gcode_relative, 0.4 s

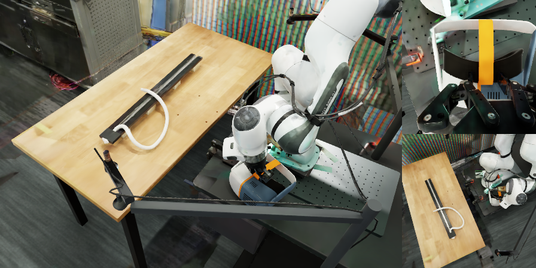R -18 223 111, -9 -30 -95, -96 28 0, 49. Camera -235 895 1030, 38 -56 -73, -81 -58 2

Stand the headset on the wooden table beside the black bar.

G91 G1 X-0.1 Y0.0 Z0.1 A0.0 B0.0 C0.1 S45.2
